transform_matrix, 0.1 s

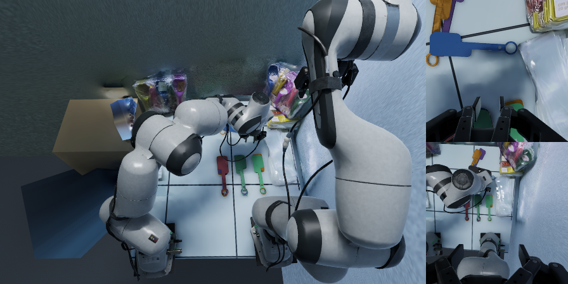R 271 -321 614, 0 0 -100, 0 -100 0, 90. L 422 -214 88, 3 -1 -100, -24 -97 0, 36. Camera -171 4 1183, 48 -2 -88, -7 -100 -1
right matrix: 1.000 0.003 -0.003 0.271 0.003 -1.000 0.004 -0.321 -0.003 -0.004 -1.000 0.614; gripper: 0.090
left matrix: 0.970 -0.241 0.032 0.422 -0.241 -0.970 -0.008 -0.214 0.032 0.000 -0.999 0.088; gripper: 0.036

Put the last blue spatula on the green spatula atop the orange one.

right matrix: 1.000 0.002 -0.003 0.271 0.002 -1.000 0.003 -0.320 -0.003 -0.003 -1.000 0.614
left matrix: 0.948 0.317 -0.005 0.461 0.317 -0.948 0.001 -0.235 -0.004 -0.003 -1.000 0.072
